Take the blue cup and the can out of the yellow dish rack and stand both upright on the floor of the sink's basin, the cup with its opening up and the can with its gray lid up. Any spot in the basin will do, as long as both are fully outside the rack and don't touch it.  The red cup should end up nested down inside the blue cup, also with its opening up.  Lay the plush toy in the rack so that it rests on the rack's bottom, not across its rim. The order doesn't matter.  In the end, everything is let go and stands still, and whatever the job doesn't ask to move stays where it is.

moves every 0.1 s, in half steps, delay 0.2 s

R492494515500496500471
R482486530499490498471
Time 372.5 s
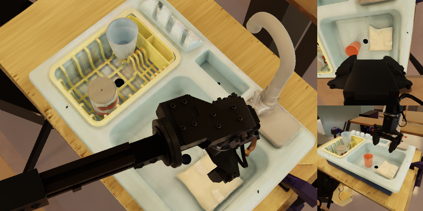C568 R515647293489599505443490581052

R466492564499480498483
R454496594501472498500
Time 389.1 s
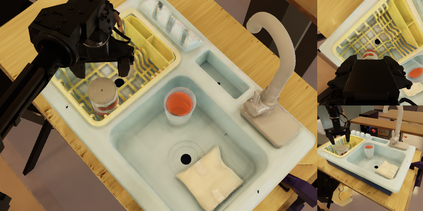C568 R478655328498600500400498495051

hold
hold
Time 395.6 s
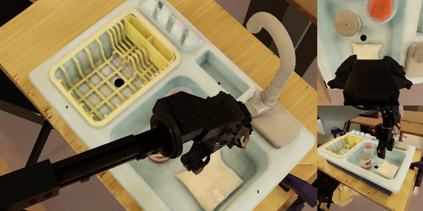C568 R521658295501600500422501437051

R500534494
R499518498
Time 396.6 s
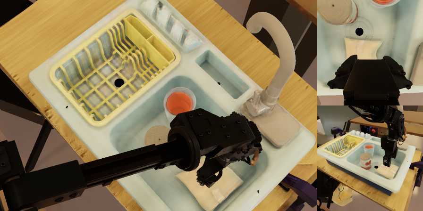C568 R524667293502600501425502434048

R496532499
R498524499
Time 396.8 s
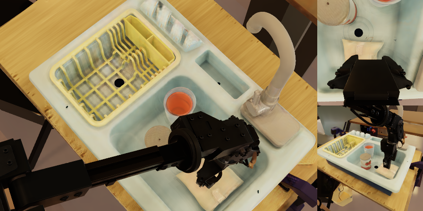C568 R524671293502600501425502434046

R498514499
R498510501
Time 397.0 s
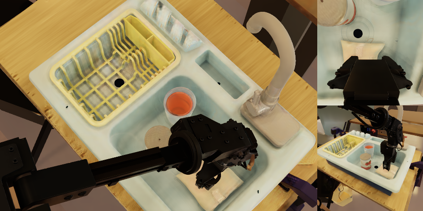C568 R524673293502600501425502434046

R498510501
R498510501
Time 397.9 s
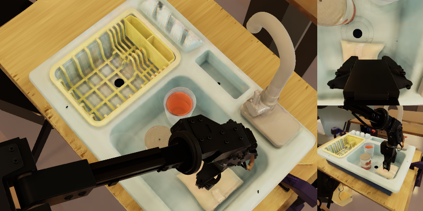C568 R524673293503600501425503434040

R494506495497500505487
R493506496497500505490
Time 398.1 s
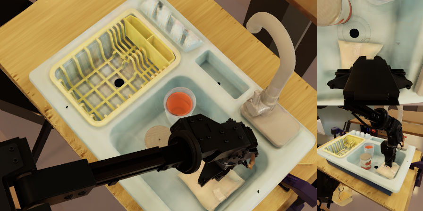C568 R525673294506600503426506433013

R493504496497502505490
R495504497497500503490
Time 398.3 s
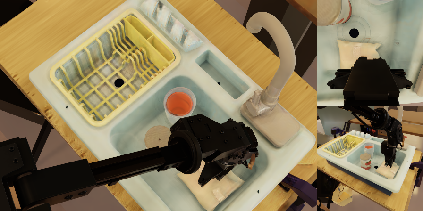C568 R525673294505600503426506433012

R497480497
R498456499
R502416499
R509378504503500495490
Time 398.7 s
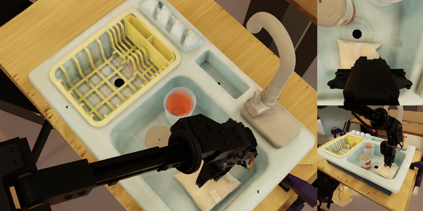C568 R523673293500600501426501433012

R503360516505500490490
R493348525506500486490
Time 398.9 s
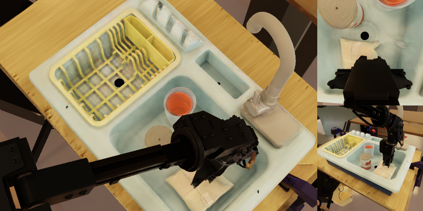C568 R521668292493600498426493433012

R461370545504500486490
R433390563504498486490
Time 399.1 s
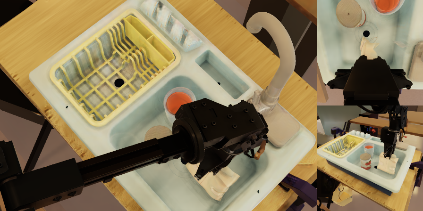C568 R521657293492600498426493434012

R405420582505492488490
R396442586507492488490
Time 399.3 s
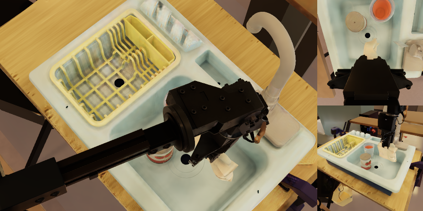C568 R517647296493600498423493436011

R393460585505492490490
R393470583504490493490
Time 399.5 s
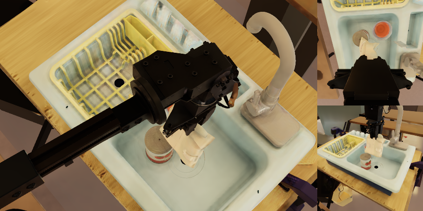C568 R509641304495600499423496437011

R391492585504490493490
R388510586504490493490
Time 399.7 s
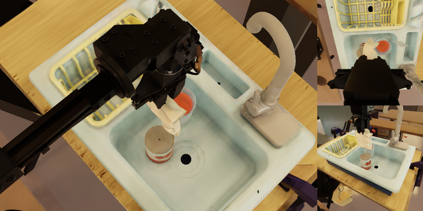C568 R499639313496600499423496437011

R405536569505490494490
R428554552505490496490
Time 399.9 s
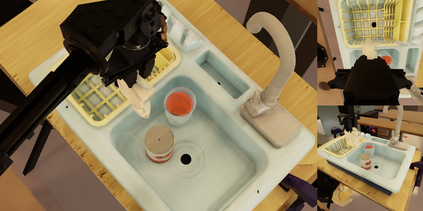C568 R487641322497600498422496437011

R461570524505494496490
R484582511503496497490
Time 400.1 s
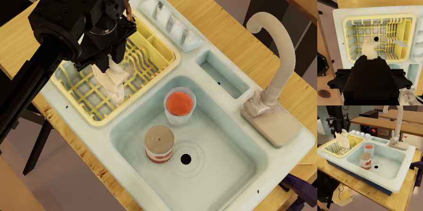C568 R481645327498600500424498435011

R493570504
R497552503
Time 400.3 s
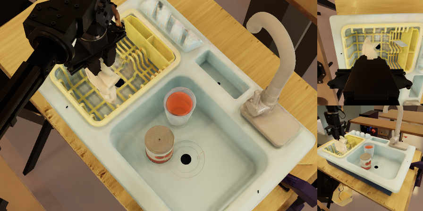C568 R478653328498600501425499434011

R499530504
R499522502
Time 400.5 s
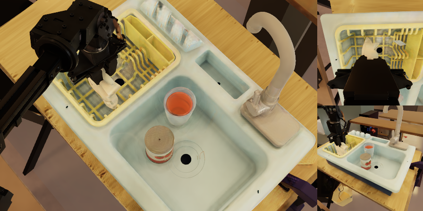C568 R478660328498600501425499434011

R500500508505498496490
R500494506505498496490
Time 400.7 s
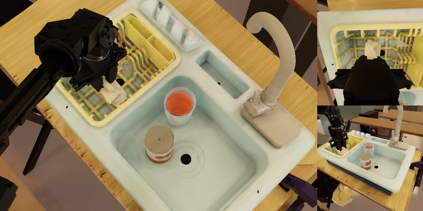C568 R477665328498600500425498434011

R500492506
R499492504
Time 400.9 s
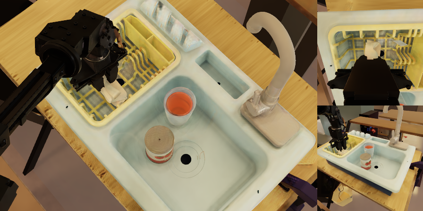C568 R478665328498600500425499434011

R499490504
R498492507
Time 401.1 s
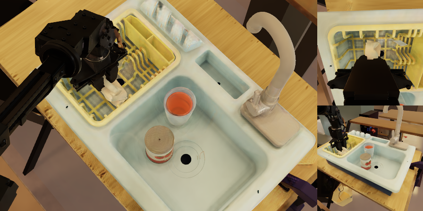C568 R478665328498600501425499434011

R499492504
R499494502
R501496502
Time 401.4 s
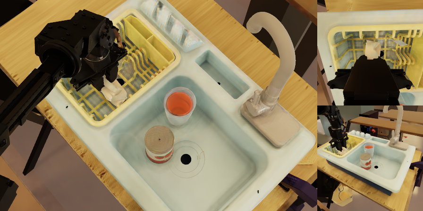C568 R478665328498600501425499434011

hold
hold
